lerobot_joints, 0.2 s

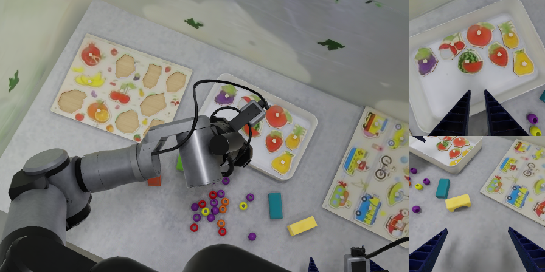R joints 18 -73 31 -137 -2 30 -45, 255 -217 82, 61 36 -71, 51 -86 0, 103. L joints -34 31 -40 -106 25 77 59, 416 75 63, 45 -21 -87, -42 -91 -1, 24. Camera 124 33 1119, 24 11 -96, 41 -91 0
{"right_j1.pos": 18.2, "right_j2.pos": -72.8, "right_j3.pos": 31.3, "right_j4.pos": -137.5, "right_j5.pos": -2.1, "right_j6.pos": 30.4, "right_j7.pos": -45.3, "right_grip.pos": 100, "left_j1.pos": -33.7, "left_j2.pos": 31.2, "left_j3.pos": -40.2, "left_j4.pos": -106.2, "left_j5.pos": 24.6, "left_j6.pos": 76.8, "left_j7.pos": 59.4, "left_grip.pos": 24}

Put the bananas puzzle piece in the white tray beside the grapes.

{"right_j1.pos": 18.2, "right_j2.pos": -72.8, "right_j3.pos": 31.3, "right_j4.pos": -137.5, "right_j5.pos": -2.1, "right_j6.pos": 30.4, "right_j7.pos": -45.3, "right_grip.pos": 100, "left_j1.pos": -27.8, "left_j2.pos": 38.0, "left_j3.pos": -35.2, "left_j4.pos": -110.5, "left_j5.pos": 25.9, "left_j6.pos": 75.7, "left_j7.pos": 57.3, "left_grip.pos": 25}
